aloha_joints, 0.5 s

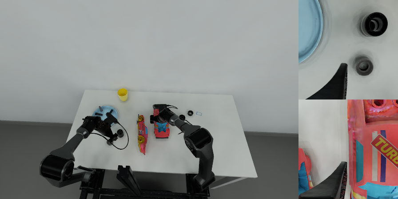R joints 35 112 -72 -14 39 38, 367 -89 64, 33 3 -94, 7 -100 -1, 99. L joints -11 78 -45 -12 53 34, 236 221 111, 13 -16 -98, -63 -77 4, 91. Camera -134 -39 1023, 57 3 -82, 5 -100 -1
[-0.188, 1.361, -0.786, -0.217, 0.920, 0.599, 0.92, 0.609, 1.958, -1.248, -0.241, 0.673, 0.665, 0.99]

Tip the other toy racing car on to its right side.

[-0.188, 1.361, -0.786, -0.217, 0.920, 0.599, 0.92, 0.600, 1.970, -1.239, -0.258, 0.653, 0.676, 1.00]
